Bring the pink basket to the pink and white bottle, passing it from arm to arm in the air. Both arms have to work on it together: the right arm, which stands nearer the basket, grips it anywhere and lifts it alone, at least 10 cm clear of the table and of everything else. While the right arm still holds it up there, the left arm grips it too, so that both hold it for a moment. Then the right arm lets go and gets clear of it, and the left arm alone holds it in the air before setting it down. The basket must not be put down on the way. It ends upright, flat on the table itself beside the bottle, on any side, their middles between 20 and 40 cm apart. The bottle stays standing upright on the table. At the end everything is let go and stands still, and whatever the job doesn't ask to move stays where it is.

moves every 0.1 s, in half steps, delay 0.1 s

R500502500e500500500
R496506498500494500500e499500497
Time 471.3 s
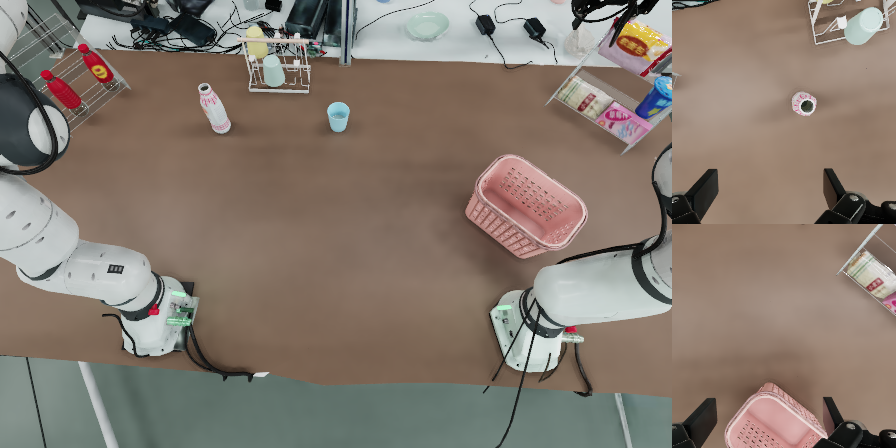C567 R647644428502600506600499492088e638600309 L384651452498600505597503478088e376604331

R492514499498486499500e498498495
R486520496498480499500e497498492
R485526494499474497500e497498488
R484532491499468497500e497496483
R481536489497464497500e497496481
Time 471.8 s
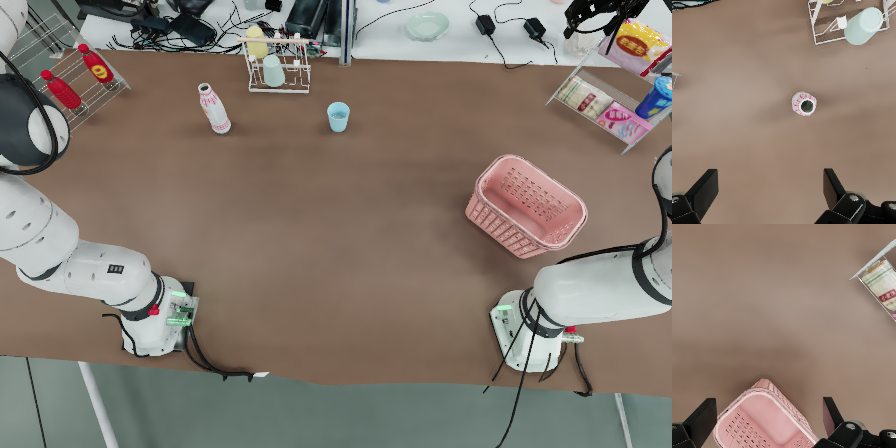C567 R644648427502600504599498510088e637600308 L384651452498600505597503478088e376604331

R479542488497460497500e498496484
R475546487497454497500e497496481
R476550481496452498500e499496478
R475554478496448498500e499496478
R473558477496446498500e499496478
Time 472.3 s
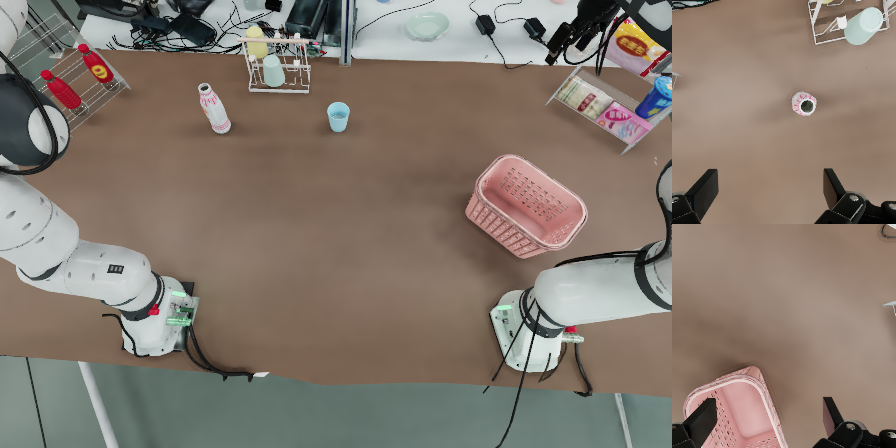C567 R637660423503600501586497551088e636599304 L384651452498600505597503478088e376604331

R470560474496444498500e500496476
R472560470495442498500e500496476
R471562467495440498500e500496476
R472564466496440500500e501496474
R473562462496440500500e503498473
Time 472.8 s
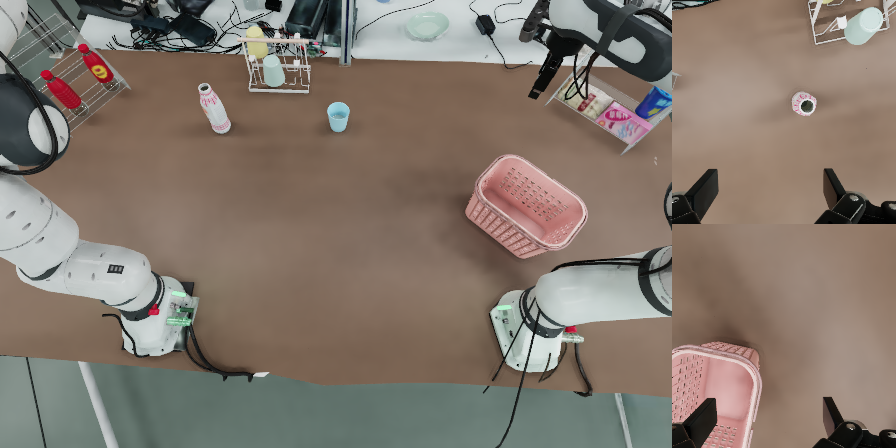C567 R629677415505600497546500589088e636599299 L384651452498600505597503478088e376604331

R475562458494440499500e503498473
R473562457494440499500e504498476
R477560459495442502500e503498477
R480558456495444502500e504498476
R483554455495446502500e506498476
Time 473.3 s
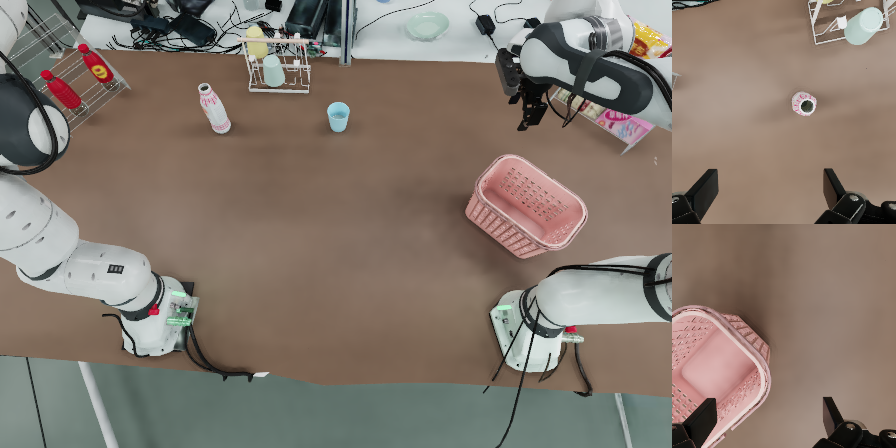C567 R621693404506600494491507599088e636598294 L384651452498600505597503478088e376604331

R482552457496448500500e504500480
R486548459496452500500e506500481
R487542459495456502500e505500483
R488538464495462502500e505500485
R491534470497466503500e505500489
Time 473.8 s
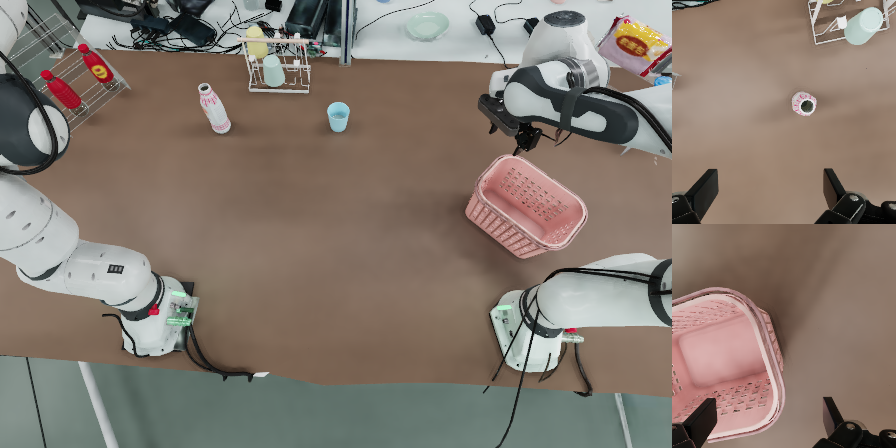C567 R617706393509599491448512585088e638598289 L384651452498600505597503478088e376604331

R492528473497472501500e505500489
R494522478497478501500e504500491
R498514486497484501500e503500493
R501508494499490502500e502500496
R499502497e502500496
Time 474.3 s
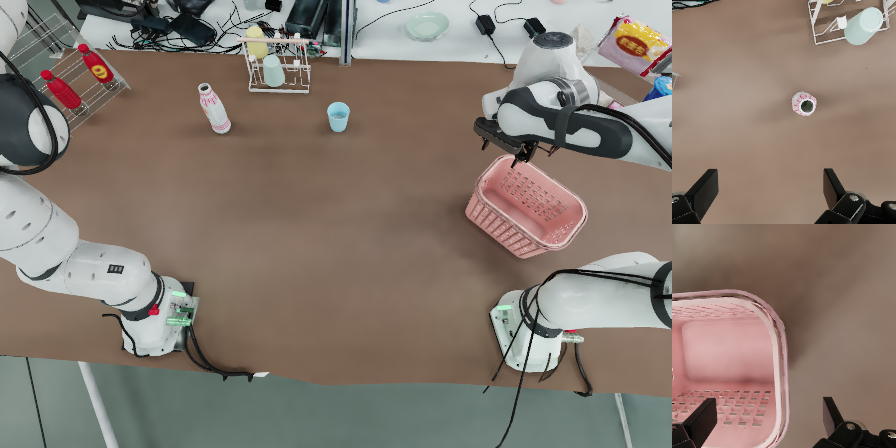C567 R615712387510599490431514571088e638598287 L384651452498600505597503478088e376604331

hold
hold
hold
hold
R501524498500500500463
R502546496500500500463
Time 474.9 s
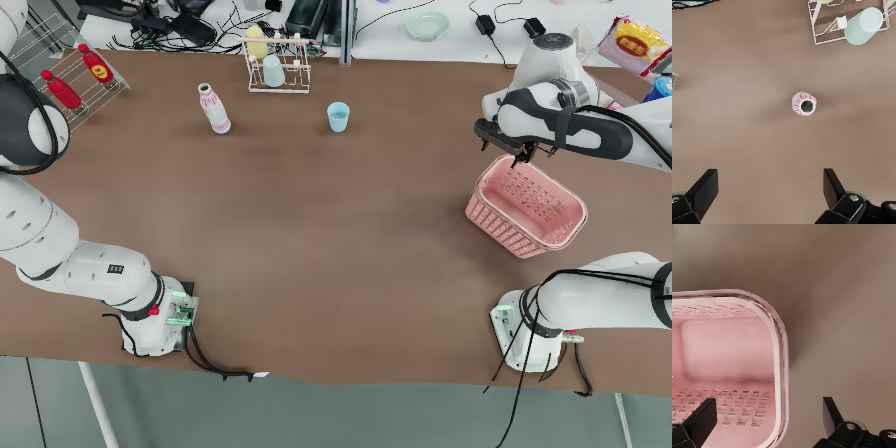C567 R615713387510599490430514570086e638598288 L384651452498600505597503478088e376604331

R501560498500500500465
R501548503503500499476
R501532503503500499486
R502516501
R502516501
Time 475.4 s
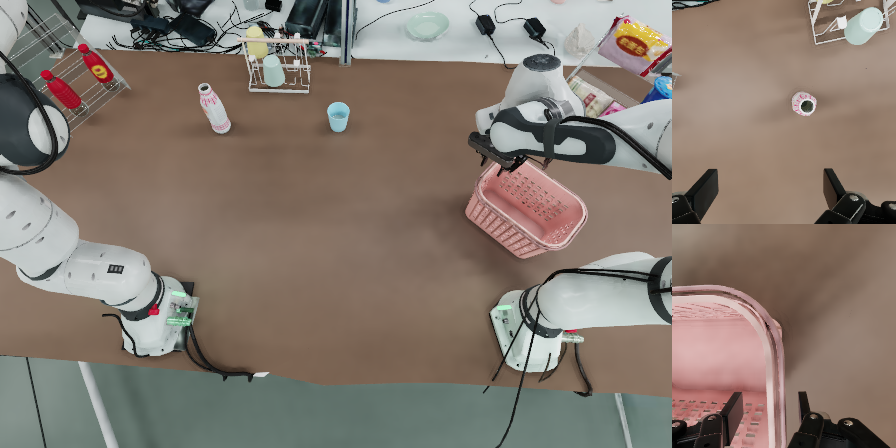C567 R615723386509599491430513570050e637598291 L384651452498600505597503478088e376604331

R501516503
R501522503
R501518503
R504514502
R504514502
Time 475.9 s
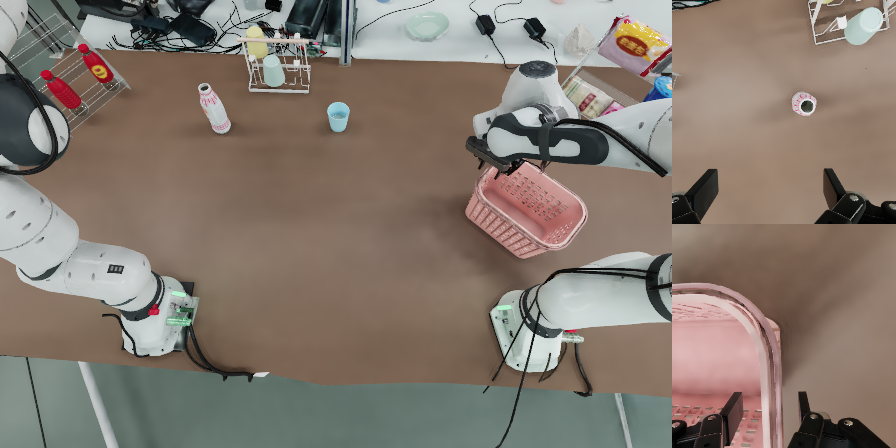C567 R615727386509599490430513570050e636598294 L384651452498600505597503478088e376604331

R504516502
R501512503500500500460
R501506503500500500460
R501500503500500500460
R501500503500500500462
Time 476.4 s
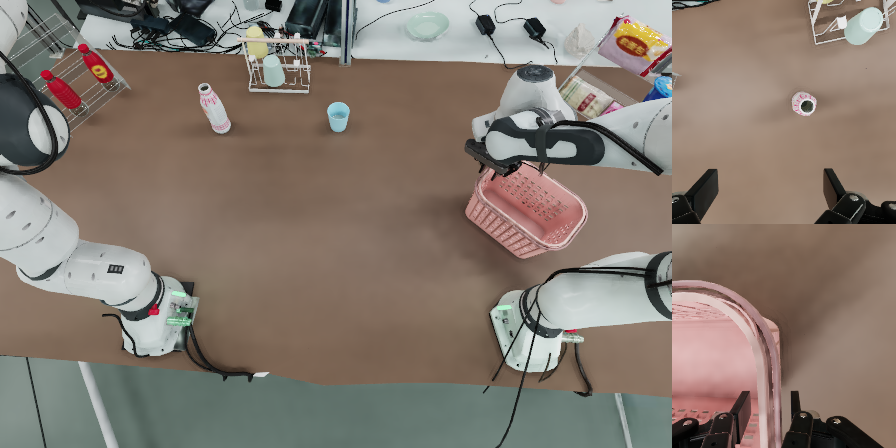C567 R615730386509599491430513570033e636598295 L384651452498600505597503478088e376604331

R501500503500500500472
R502500501500500500483
R502502501500498500485
R502502501500498500485
R502502501501500498485
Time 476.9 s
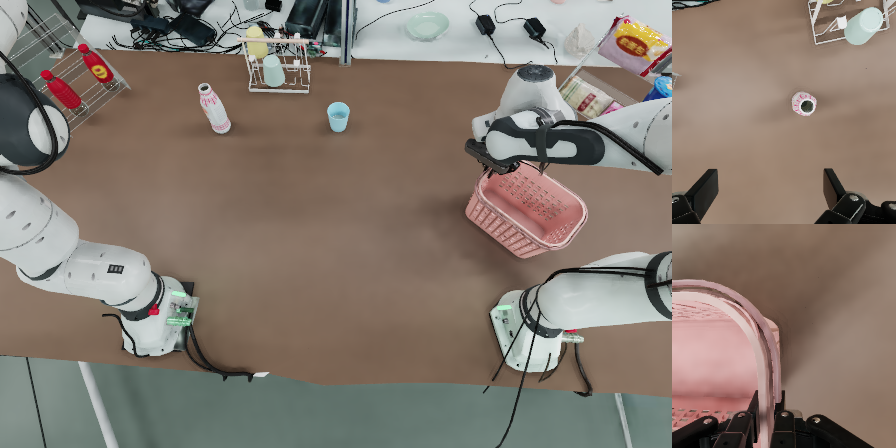C567 R615730386509599491430513570015e636598295 L384651452498600505597503478088e376604331

hold
R499476502 L516504489
R497452501 L531506479499498497500
R490434502498508499490 L545510467
R483438499498516499490 L543510467499496497500
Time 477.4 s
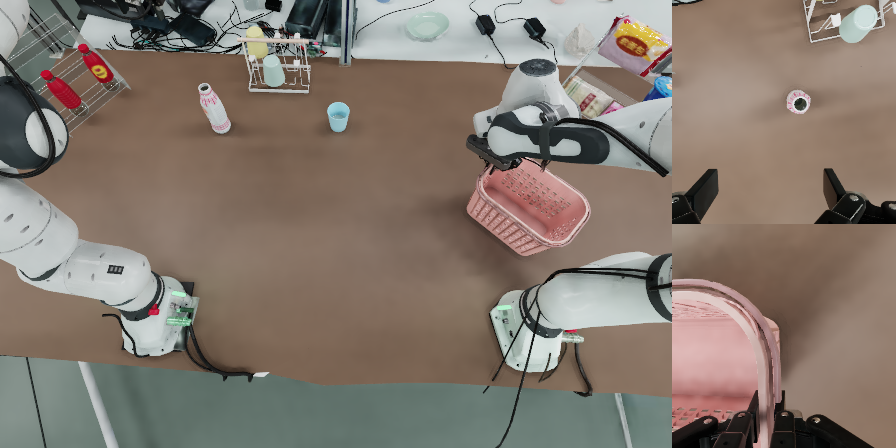C567 R615724387510599491431513571015e636598293 L388652449499600505598502478088e376603329

R474452504497526501490 L543512467
R472458505500534500490 L545510467499498497500
R471458507500538500490 L543510467
R469462506500538500490 L543510467499496497500
R466464507497538501490 L545512467
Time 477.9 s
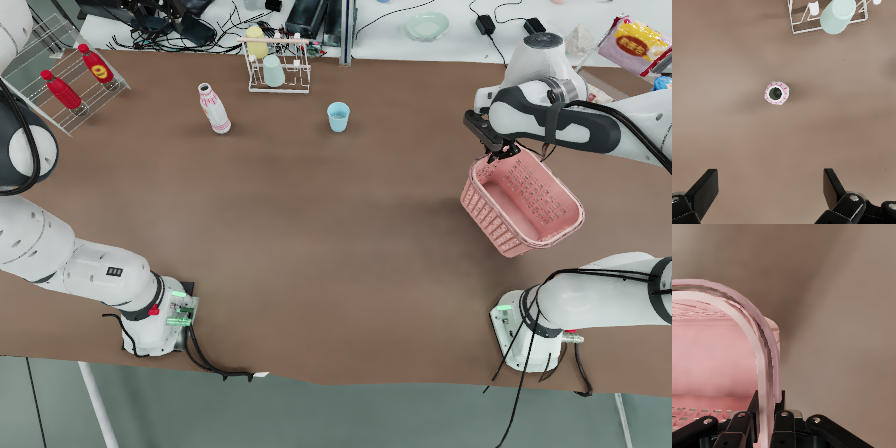C567 R610713389507599489453513588015e636598291 L400655441500600503598500481088e377601322

R465464509497536501490 L545512467500498496500
R463464510498536499490 L543510467502496496500
R465462509500538500490 L541510466
R464464508500538500490 L546510466499498497500
R464464508499538502490 L545512467
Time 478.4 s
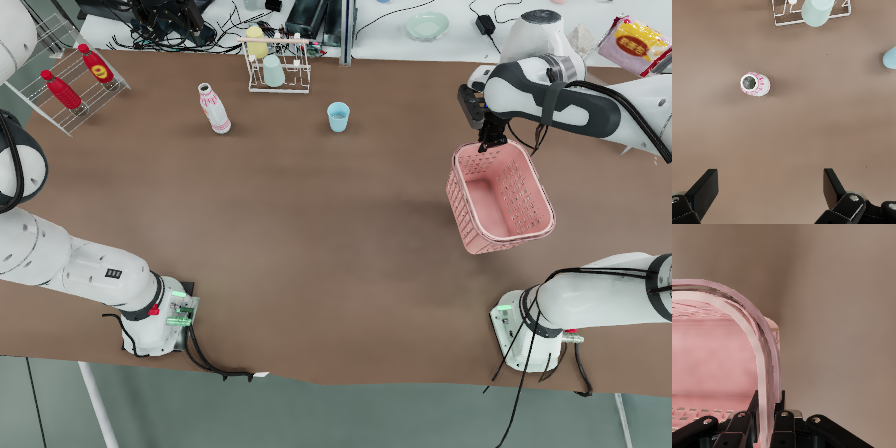C567 R601704393502599487491513599015e634598293 L413657432503600503599498483088e377599315

R461466505497536501490 L542510470499496497500
R459468504497536501490 L545510467
R459468504498538499490 L546510466499496497500
R457470503500538500490 L543512467
R456472500500536500490 L542512468500498496500
